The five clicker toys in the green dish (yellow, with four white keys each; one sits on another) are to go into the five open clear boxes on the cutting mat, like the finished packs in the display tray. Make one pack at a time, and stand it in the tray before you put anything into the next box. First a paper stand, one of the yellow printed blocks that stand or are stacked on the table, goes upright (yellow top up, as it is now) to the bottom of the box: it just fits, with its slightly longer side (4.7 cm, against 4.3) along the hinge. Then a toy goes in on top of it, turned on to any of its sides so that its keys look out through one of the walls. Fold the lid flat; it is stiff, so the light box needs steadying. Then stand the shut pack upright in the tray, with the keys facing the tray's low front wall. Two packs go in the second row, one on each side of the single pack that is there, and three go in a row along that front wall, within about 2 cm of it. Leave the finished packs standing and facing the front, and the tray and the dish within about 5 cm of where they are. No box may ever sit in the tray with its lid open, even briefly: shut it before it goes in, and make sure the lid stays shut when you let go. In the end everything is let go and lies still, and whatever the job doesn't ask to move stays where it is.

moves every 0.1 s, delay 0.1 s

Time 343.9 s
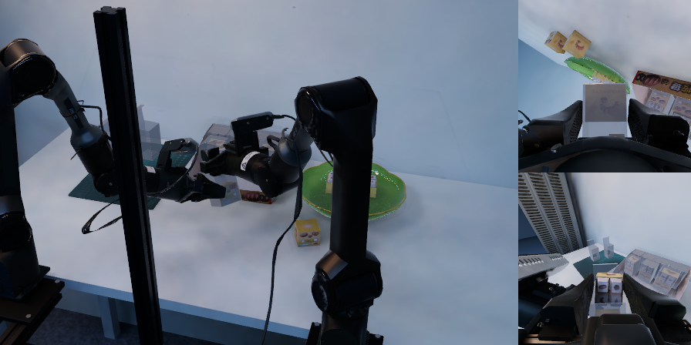C531 R477653529445523580583507555049 L479670517584541536447546572047

R499503500 L503494501
R499503500 L502495501
R499503499 L502495501
R502499496 L502495501
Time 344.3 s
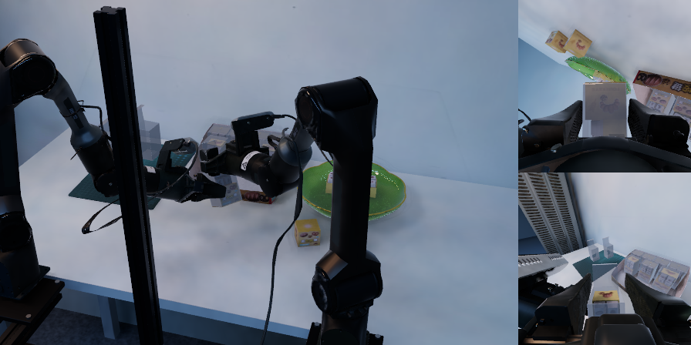C531 R477653529445523580583507555053 L479669517584540536448546572047

R504495492 L502495501
R506493489 L502496501
R508492488
R511485484 L498504500504504503490
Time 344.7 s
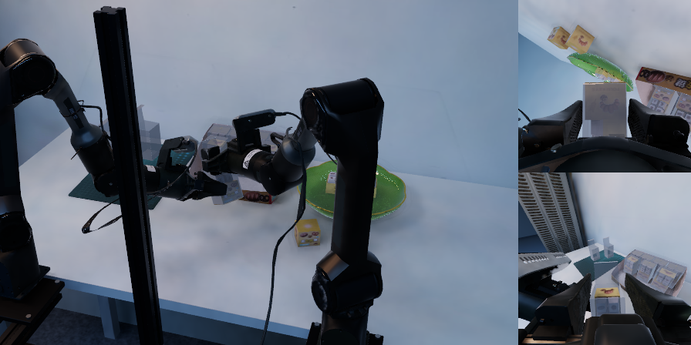C531 R478651527445524580583506556053 L480668517585538536449546572047

R514479479499501500500 L497509499508509506490
R514481480497503494493 L495514497511514508490
R512487483494505487493 L494519496513517509490
R510495487489504483486 L494521495513519509490
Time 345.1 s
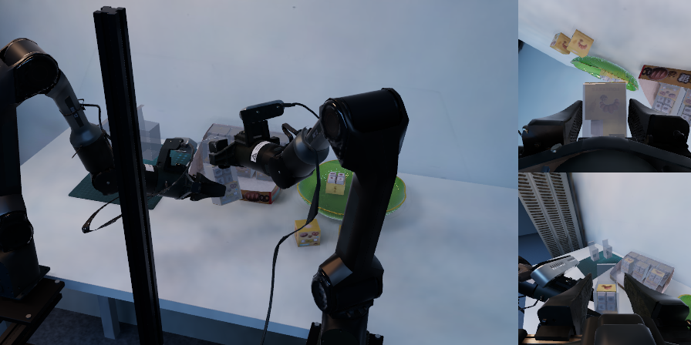C531 R482644521447527581584503554048 L479669517587538531455538581047

R506497491486503484486 L493521494513519508490
R504498494483500487486 L494521494513520507490
R501499494481497490486 L494520495512520506490
R498503497480495493486 L494520496512520505490
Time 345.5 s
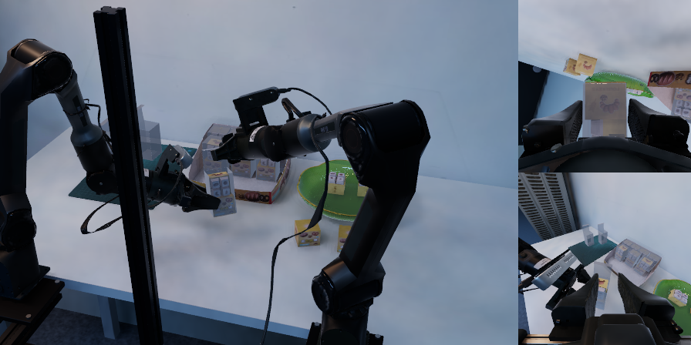C531 R485644518456549576585495552027 L477674515590540517472524593046

R495507498479492495486 L493520495512521504490
R492513504479492495488 L493520495511521503490
R490519507479493494491 L493519495511521502490
R489524511480495491494 L494521495510521502490
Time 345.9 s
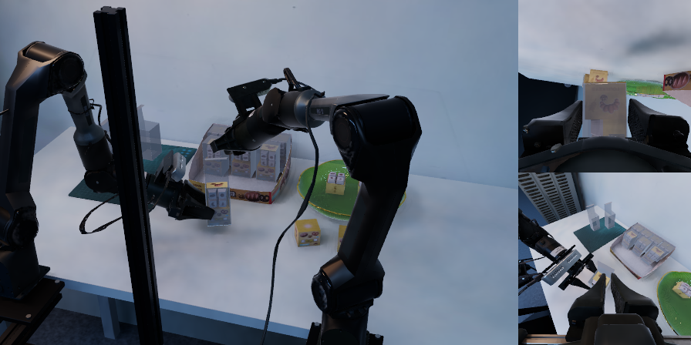C531 R484646518455568559580501559005 L476679514591541500495511599046

R489527514481496488500 L494524495510521501490
R489529515482498486500 L495529496507515501490
R489529515483499485500 L495532497505509501490
R490532513486499486500 L497524498502504501490
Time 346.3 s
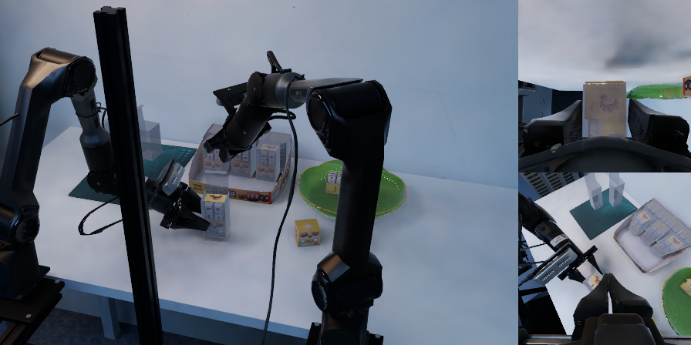C531 R481655523464584541578503563000 L475686513590540485515501599046

R491535512489500487500 L498514499
R494537508494500492500 L498507500
R495536506497501496500 L498506500
R495522498 L498506500
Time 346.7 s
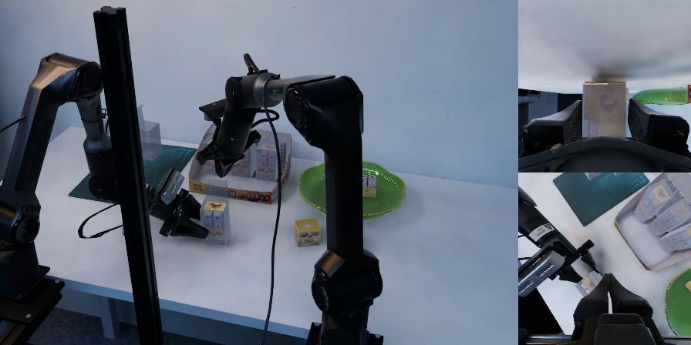C531 R480666526476592530577500564000 L474689513590540484518499598046

R493511490 L498506500
R492504484 L498506500
R492500482 L498506500
R493501481 L498506501
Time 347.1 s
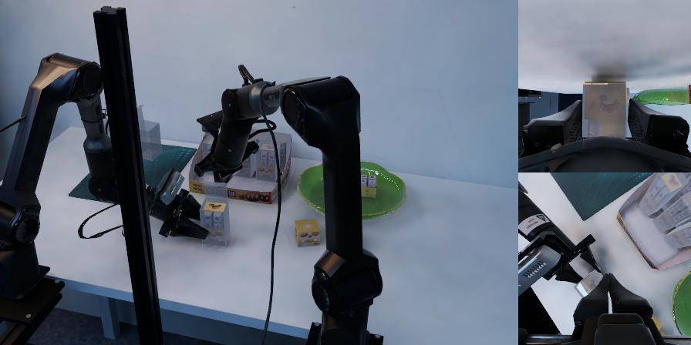C531 R479670523477593529577499564000 L474689513590540483519499598046

R493502481 L498505501
R493506482 L498504501
R493509483 L499504501
R493512485 L499504501
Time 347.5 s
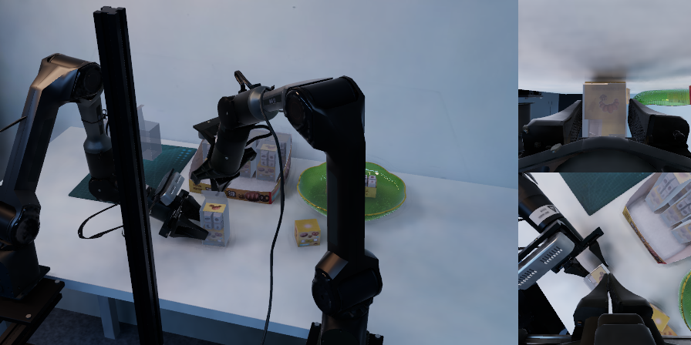C531 R478671517477593529577499563000 L474690513590540483519499598047

R494513487 L498504501
R495510490 L498504501
R495511492 L499504501
R496511494 L499504501
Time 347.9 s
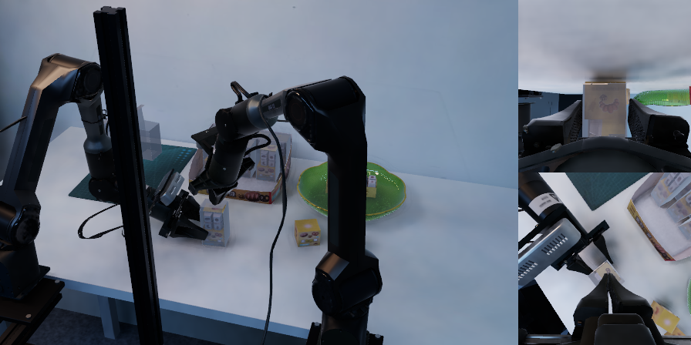C531 R477674513477593530577499563000 L474690513590540483519499598047

R496512495 L499504501
R497510495 L499503501
R497511496 L499503501
R497513496 L499502501
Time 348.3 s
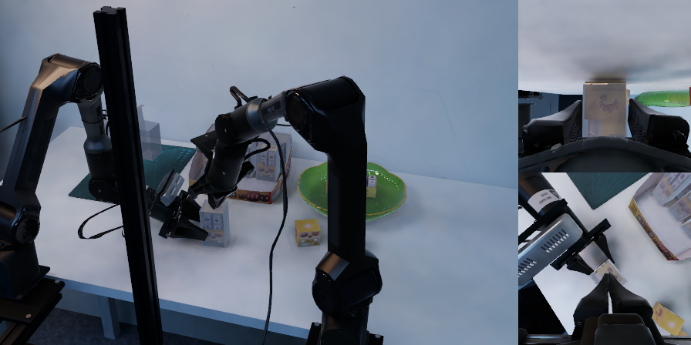C531 R477676513476592531578499563000 L474690513590541483519499598047

R498515496 L499502501
R498515496
R498514496
R498513496
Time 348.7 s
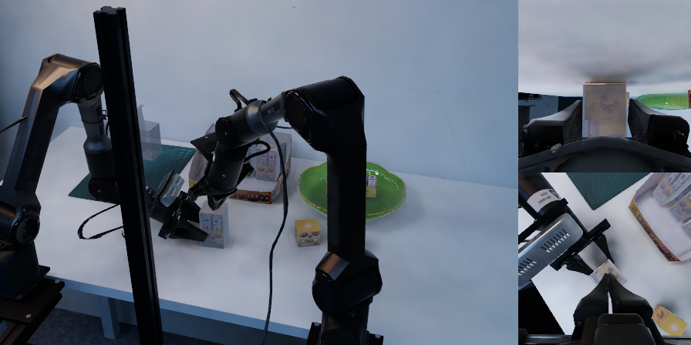C531 R476676513476592532577499563000 L474691513589542483518500598047

R499513495
R499513495497500500500
R499513495497500500500
R499513495497501500500
R499513495497501500500
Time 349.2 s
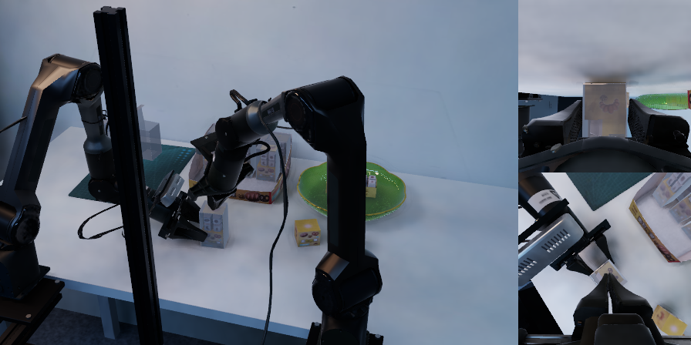C531 R476676513475591532577498564000 L474691513589542484518500598047

R499513495497501500500
R499513495497501500500
R499513494496501500500
R499513494496501499500
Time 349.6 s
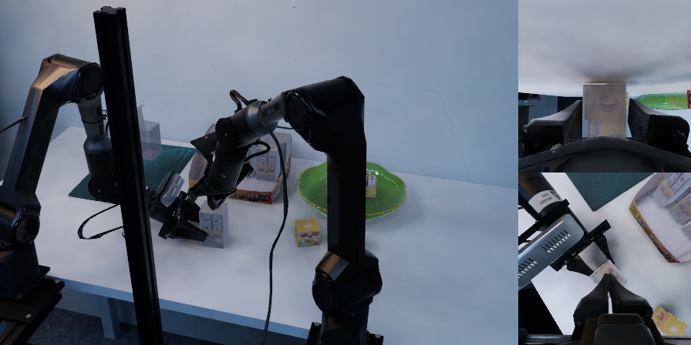C531 R476676513475591533577498564000 L474691513589542484518500598047

R499513494496501499500
R500513494496501499500
R500512494496501500500
R500513494496501500500
R500513494496501499500
R499513494496501499500
R499512494496501499500
R500513494496501499500
R500513494496501499500
R500513494496501499500
R500512494496501500500
R500513494496501499500
R500512495497501499500
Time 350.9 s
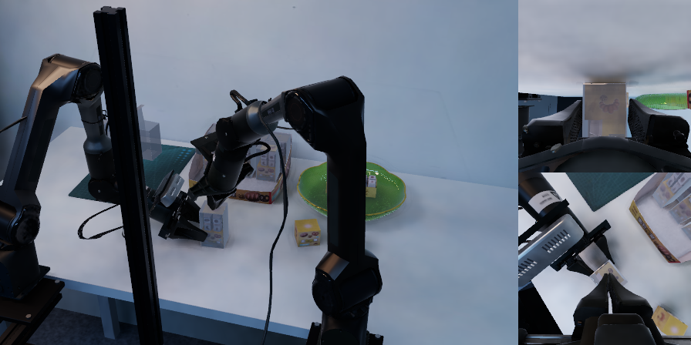C531 R476677513475591533577499564000 L474691513589542484518500598047

R500512495497501499500 L500499500500500500526
R500512494497501499500 L500499500500500500526
R500512494497501499500 L500501500500500501517
R500511495497501499500 L498505501
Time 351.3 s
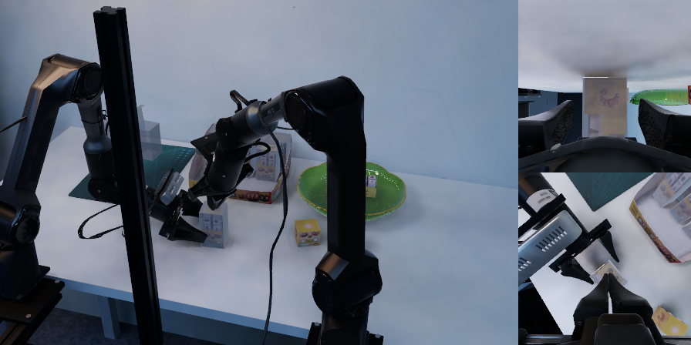C531 R476677513475591533577499563000 L474689513591539484518500598070

R500511494497500499500 L498506501501500503500
R500511494497500499500 L498506501501500503500
R500511495497500499500 L498506501501500503500
R500505495497501499500 L486501503501500504500
R500498496 L474497505501500504500
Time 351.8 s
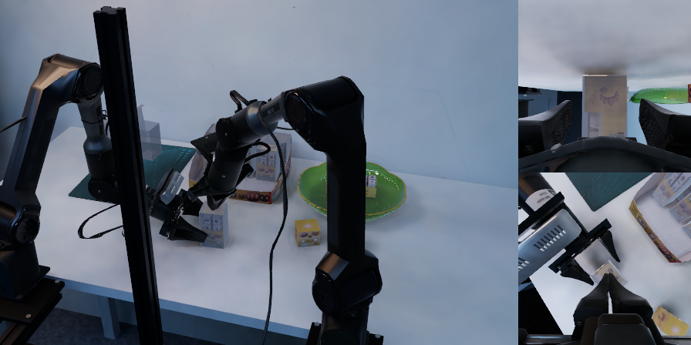C531 R476677513475591533578499563000 L474689513591538484517500598071

R501492497498500499500 L464493505501500504500
R501487498 L460492503500500505500
R502488500499501500540 L467493502500495510500
R503490503500502501540 L476494502500491515500
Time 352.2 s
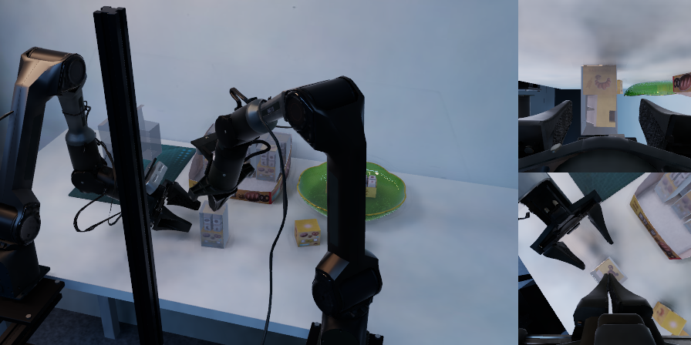C531 R477676512477593529577499563006 L465684516591539486515499599071

R503490505501502501540 L483498504500485519500
R504491507501503501534 L486501506500482520500
R509491508501505501520 L488501507499480519500
R514491510502506502507 L488501508498478518500
